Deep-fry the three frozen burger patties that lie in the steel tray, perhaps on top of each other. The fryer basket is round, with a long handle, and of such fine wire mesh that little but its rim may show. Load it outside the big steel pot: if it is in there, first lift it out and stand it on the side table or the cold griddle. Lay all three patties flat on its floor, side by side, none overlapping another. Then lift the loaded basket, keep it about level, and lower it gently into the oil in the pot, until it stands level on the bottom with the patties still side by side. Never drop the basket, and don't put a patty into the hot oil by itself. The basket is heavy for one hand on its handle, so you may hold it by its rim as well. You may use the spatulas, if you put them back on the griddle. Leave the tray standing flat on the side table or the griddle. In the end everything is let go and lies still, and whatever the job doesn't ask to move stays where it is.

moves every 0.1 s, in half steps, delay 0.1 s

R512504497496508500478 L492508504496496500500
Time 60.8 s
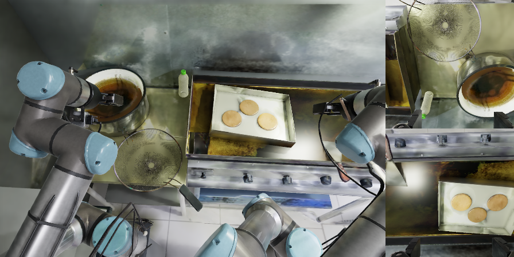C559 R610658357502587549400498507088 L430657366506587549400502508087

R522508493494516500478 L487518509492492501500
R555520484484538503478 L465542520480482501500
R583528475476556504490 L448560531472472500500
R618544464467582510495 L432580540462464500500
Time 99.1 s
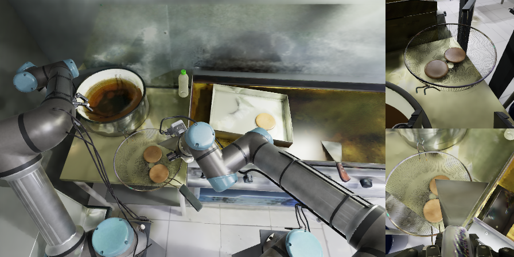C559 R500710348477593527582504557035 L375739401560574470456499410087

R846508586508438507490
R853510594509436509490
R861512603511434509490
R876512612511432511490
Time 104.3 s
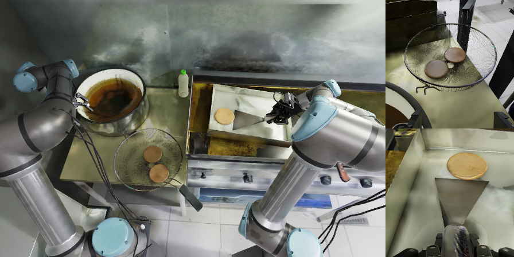C559 R592748409438578503507501600035 L375739401560574470456499410087

R429504511500500500490
R432506506504500500490
R426506509
R421504511502500502490
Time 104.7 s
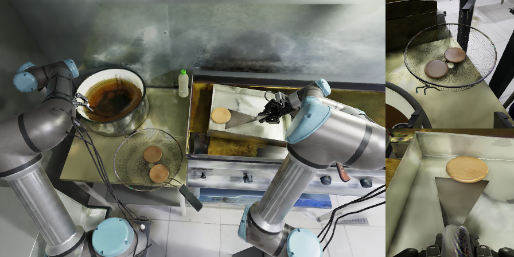C559 R583749410438578504507501600035 L375739401560574470456499410087

R415502513
R411502516
R421504513
R431504510
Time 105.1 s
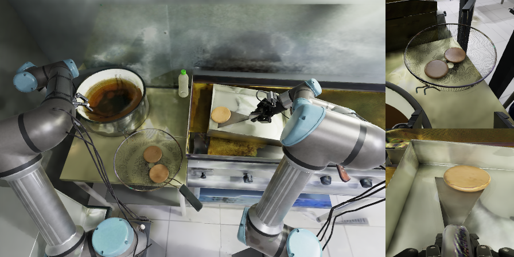C559 R573749412437578504507501600035 L375739401560574470456499410087

R454502507500500506490
R472500504501500510490
R490494501503500522490
R502488498504500532490
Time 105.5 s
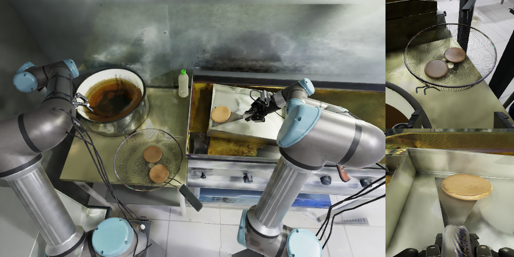C559 R568749413436576504507501600035 L375739401560574470456499410087

R508478497507500540490
R510468497507500544490
R508442499507500540490
R506422500506500534490
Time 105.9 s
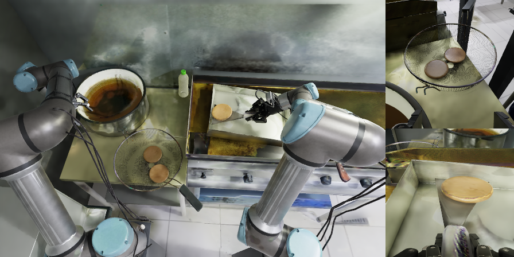C559 R569747413425566505507500600035 L375739401560574470456499410087

R504412500506500526490
R502406500505500518490
R502420500503500512490
R502436500503500508490
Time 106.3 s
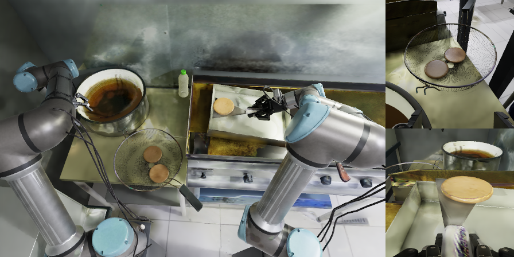C559 R569737412418556507507499600035 L375739401560574470456499410087

R500458500
R500474502
R500484502
R500490502
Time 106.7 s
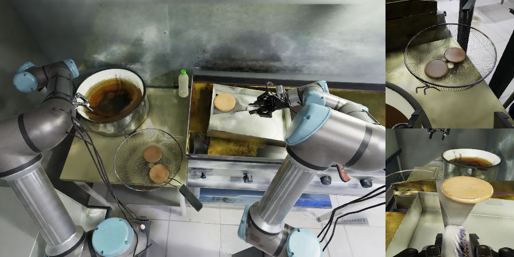C559 R569731412416554507507498600035 L375739401560574470456499410087

R500494500
R500496500
hold
hold
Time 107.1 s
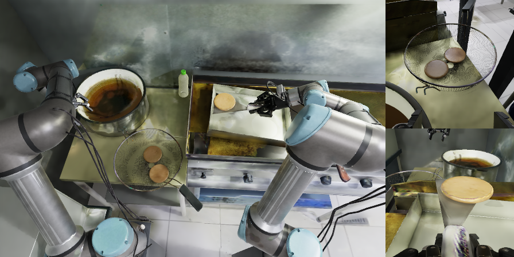C559 R569731412416554507507498600035 L375739401560574470456499410087

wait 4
R494500498
R488500495500498500490
R469500490500494500490
R451498483500490498490
R422498475500482498490
R400498466500478496490
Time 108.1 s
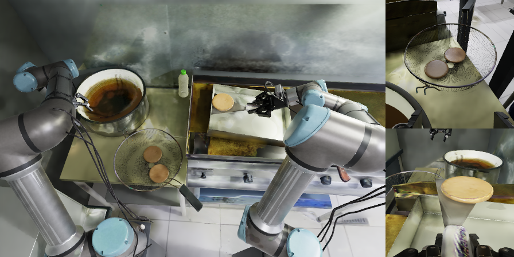C559 R566730412416554506505498600035 L375739401560574470456499410087

R375496458500472496490
R357496453498468496490
R344494448500466496490
R336494446500464496490
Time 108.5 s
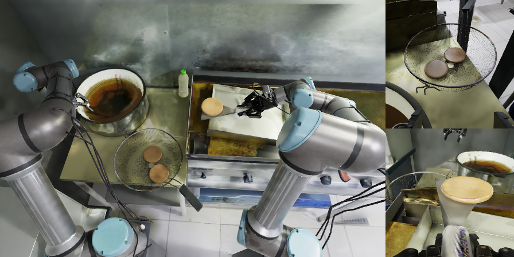C559 R552730407417555497495498600035 L375739401560574470456499410087

R330492447500464494490
R326492447500464494490
R324492445500464494490
R322492445502462494490
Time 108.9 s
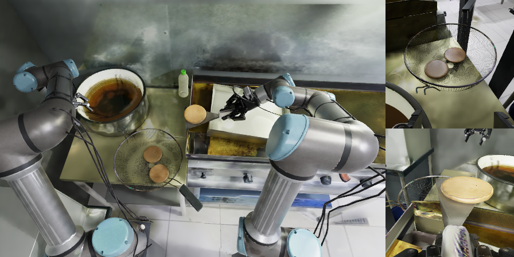C559 R530729400420557483478498597035 L375739401560574470456499410087

R320494445502462494490
R318494445502462496490
R316498446502464496490
R314502444502464496490
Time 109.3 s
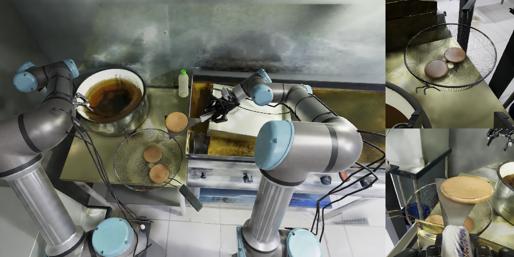C559 R508728394425559471463498593035 L375739401560574470456499410087

R316518446500464496490
R318534447502464494490
R329560453502464494490
R337580456502464494490
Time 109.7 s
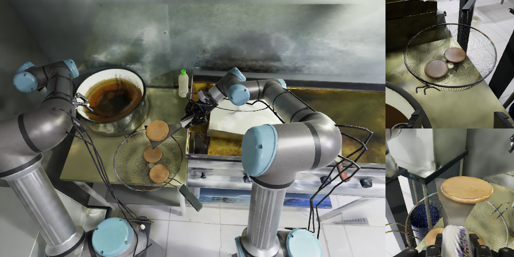C559 R486730387431561460449499586035 L375739401560574470456499410087

R356606467502466496490
R370624476502466496490
R389638487502468496490
R405646494502468496490
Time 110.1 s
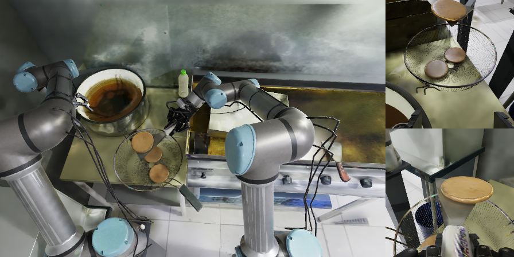C559 R471740384438562452439499579035 L375739401560574470456499410087

R424636499502472496490
R438624502502474498490
R456598503502480498490
R468574502502486498490
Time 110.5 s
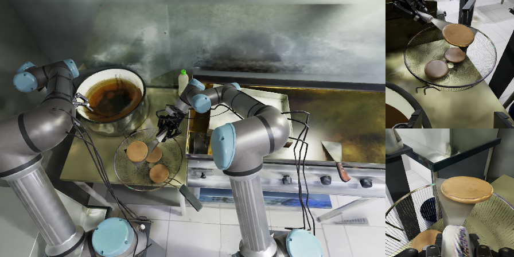C559 R461756384445563446430499571035 L375739401560574470456499410087

R480550501502490498490
R488530501
R494518500
R496510500
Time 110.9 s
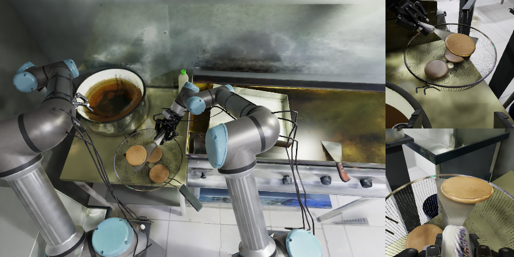C559 R458763384448564444426499568035 L375739401560574470456499410087

R498506500
R500504500
R500504500
hold
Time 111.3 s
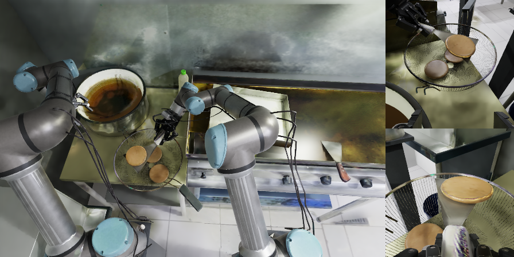C559 R458764384448564444426499567035 L375739401560574470456499410087

hold
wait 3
R500508500
R500516500
R498542500502500498490
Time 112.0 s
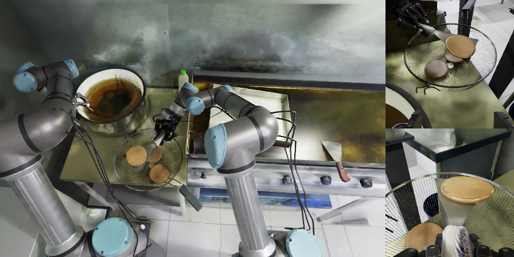C559 R458765384448564443426499567035 L375739401560574470456499410087

R498564500
R496582498509500489490
R494592496515500483490
R489572491524500472490
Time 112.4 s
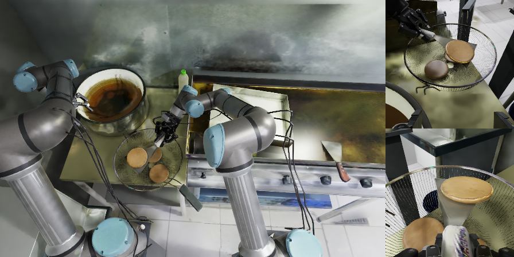C559 R457771384449566444426499567035 L375739401560574470456499410087

R485550487532500464490
R483530483538500460490
R479514483539502457490
R487496491538502460490
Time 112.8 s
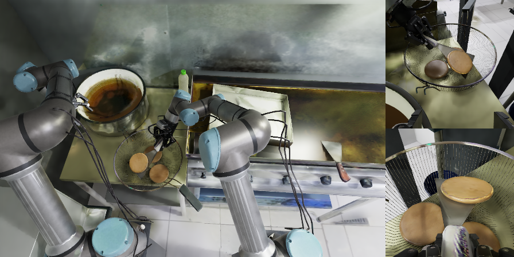C559 R456779383460578453426502567035 L375739401560574470456499410087

R498484500536502464490
R517476517530502470490
R532470532524500474490
R547470545521500479490
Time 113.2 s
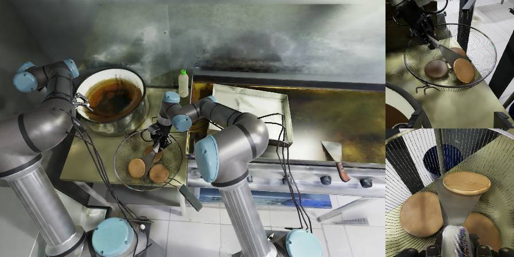C559 R456778383474590466426504568035 L375739401560574470456499410087

R558470554517500481490
R564464560515500483490
R568460564515500485490
R562422556511500489490
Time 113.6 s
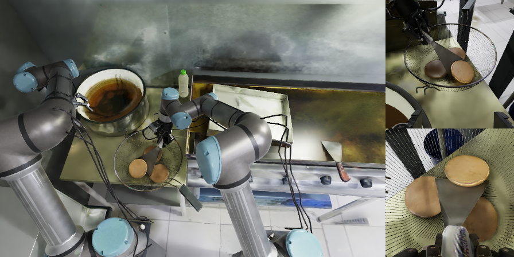C559 R462775388481594472427505568035 L375739401560574470456499410087

R551388547508500494490
R536350534
R521324521
R513328511
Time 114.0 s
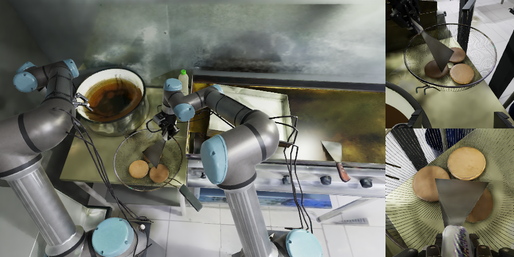C559 R468763394484596475427505568035 L375739401560574470456499410087

R506340506
R504374504
R502404502
R502436502
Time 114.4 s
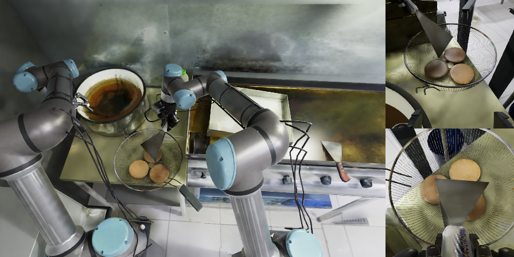C559 R469743395484596475427505568035 L375739401560574470456499410087

R502460502
R500476502
R500486502
R500492502
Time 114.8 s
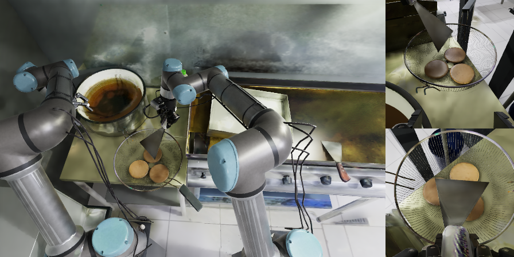C559 R469739395484596475427505568035 L375739401560574470456499410087

R500494502
hold
hold
hold
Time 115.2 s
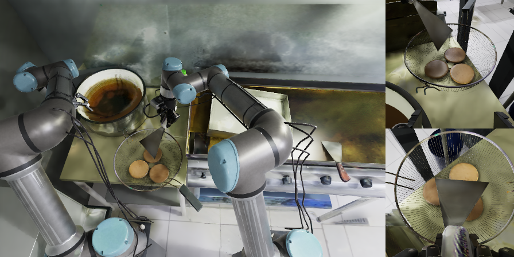C559 R469738395484596476427505568035 L375739401560574470456499410087

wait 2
R504490504
R508478505
R527446512498508500490
R545416515498514502490
R583382521496528504490
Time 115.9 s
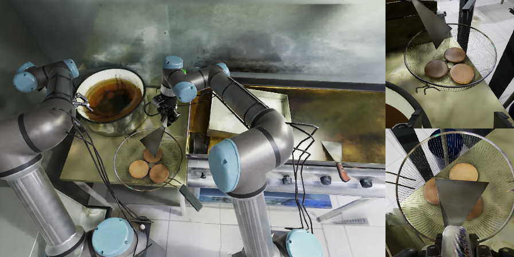C559 R471734396484596476428505569035 L375739401560574470456499410087

R618356525494540506490
R660352528495552508490
R694358530493560510490
R727384534493564512490
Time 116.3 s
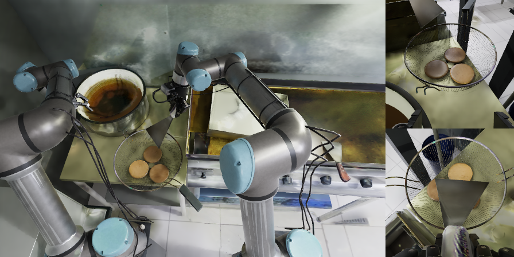C559 R486717400477595477441505580035 L375739401560574470456499410087

R749410534493568514490
R765446531495570514490
R776472527495570514490
R778492520497572514490
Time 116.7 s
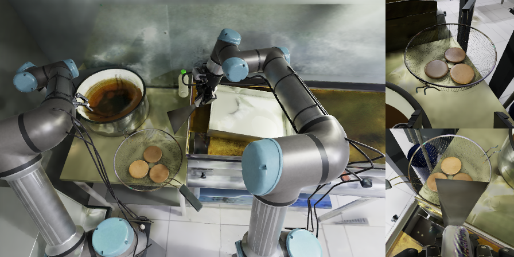C559 R512708404467593482462504592035 L375739401560574470456499410087

R779504514499572516490
R775510505499572516490
R772514497501572516490
R768516487501572516490
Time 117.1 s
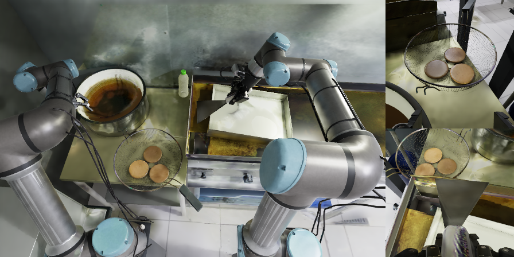C559 R550707407457590495495503600035 L375739401560574470456499410087

R763518481503572516490
R757520472503572514490
R752522464505572514490
R746526454507572514490
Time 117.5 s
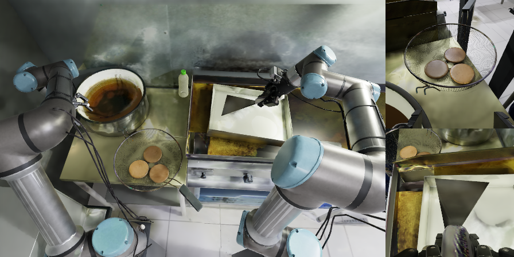C559 R578709405452587508521503598035 L375739401560574470456499410087

R739526447507572514490
R732530437509572513490
R728530431509570513490
R720532424509570511490
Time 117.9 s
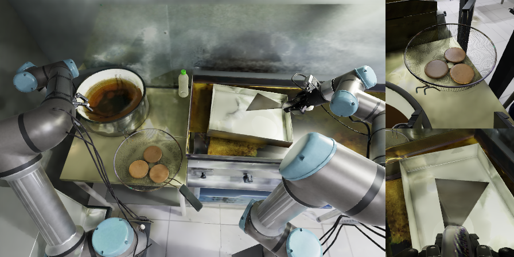C559 R608712399452584525549502587035 L375739401560574470456499410087

R715534416511570511490
R707536409511570511490
R700538403513572509490
R692540398513572509490
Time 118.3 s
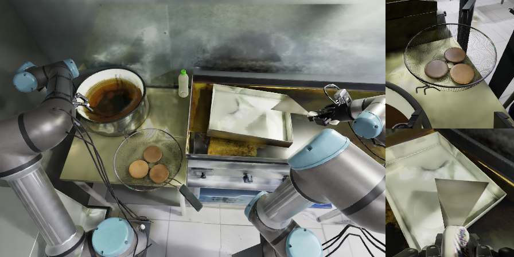C559 R634716390458581542572502569035 L375739401560574470456499410087

R686542394514572507490
R679542388514570507490
R673544385514570505490
R665546381514570505490
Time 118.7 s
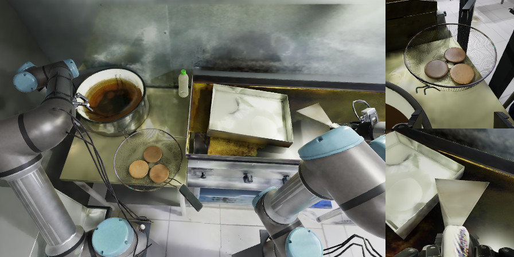C559 R660721376473576559591501541035 L375739401560574470456499410087

R659548378514570503490
R667548377512560503490
R675548377510550501490
R677568387508534501490
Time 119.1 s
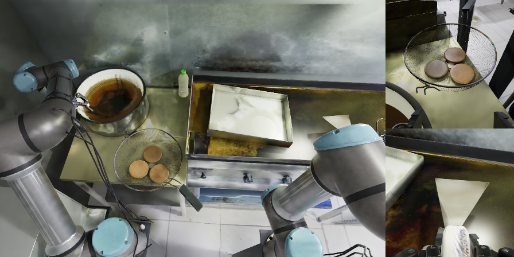C559 R678726363488573567598500518035 L375739401560574470456499410087

R678588397504520502490
R655610418504512500490
R630628438
R594622458
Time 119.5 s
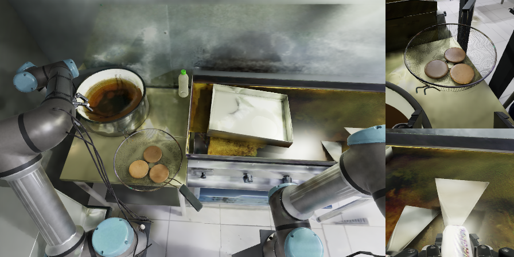C559 R699735351495571570600500507035 L375739401560574470456499410087

R562612474504500500490
R537594486506500500490
R519578491508500499490
R510554495506500500490
